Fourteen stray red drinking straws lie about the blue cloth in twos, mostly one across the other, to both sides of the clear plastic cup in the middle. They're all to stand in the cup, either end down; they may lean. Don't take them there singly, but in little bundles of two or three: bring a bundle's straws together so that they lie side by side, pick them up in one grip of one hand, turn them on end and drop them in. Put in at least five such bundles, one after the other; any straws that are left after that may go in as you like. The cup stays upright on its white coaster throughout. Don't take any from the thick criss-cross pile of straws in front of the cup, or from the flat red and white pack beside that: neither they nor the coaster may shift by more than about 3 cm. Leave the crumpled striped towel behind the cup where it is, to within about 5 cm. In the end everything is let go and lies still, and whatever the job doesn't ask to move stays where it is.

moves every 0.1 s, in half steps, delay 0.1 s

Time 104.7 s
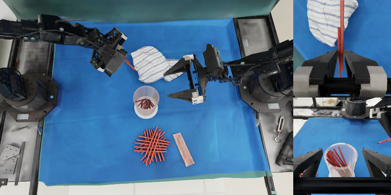C572 R517645309404523486486501599066 L480663344551585516443547432008

R538498504 L542440452484482459493
R538500504 L540442450482484459493
R538498504 L541442448480484459493
R538498504 L543444448478486461493
R536500504 L543446448476488461493
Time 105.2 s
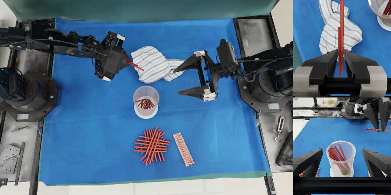C572 R525640311404523487486501599066 L488652333570570513468548418008

R534498504 L543448448474490463493
R534500504 L543450446472492463493
R534500502 L543454446470492462493
R534500502 L543456446468492464493
R534500502 L543464444466494466493
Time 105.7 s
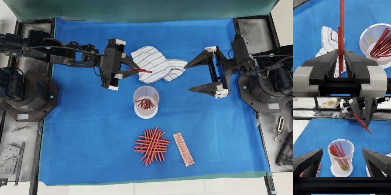C572 R532636311403522487486500599066 L496643321585552506485534407008

R532500504 L545474442465496468493
R532500504 L543488444467498470493
R530500503500500494500 L541498446469502470493
R530500503502500494500 L532516456471502473493
R530500503502500494500 L526524463473500475493
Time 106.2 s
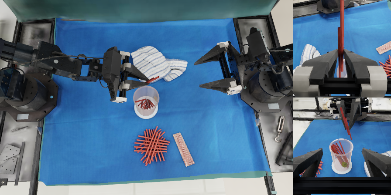C572 R539631313403522487486500599066 L503643310594534497494509401008

R522504501500500494500 L515530477483500481493
R514510501500502492500 L507530486490502490493
R508514500500502492500 L502528494496502494493
R506516500500502492500 L500522496
R504516500500502492500 L500518498498500496493
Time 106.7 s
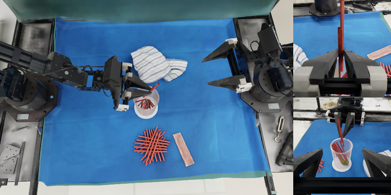C572 R543628313403522486486500599066 L504650307596527495494502400008

R502514500500502494500 L502514498
R500516500500502494500 L502512496
R500514502500502494500 L502510496498500494493
R500516502502502492500 L502512494
R500516500502502492500 L502508494
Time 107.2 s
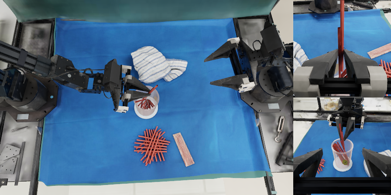C572 R545628313404522485485501599066 L504655307596526495495501400008

R498514502502504494500 L502502496
R496514502502504494500 L502498498
R494516504502504494500 L502496498
R494516504502504494500 L504496498
R496512502500504496500 L504498498
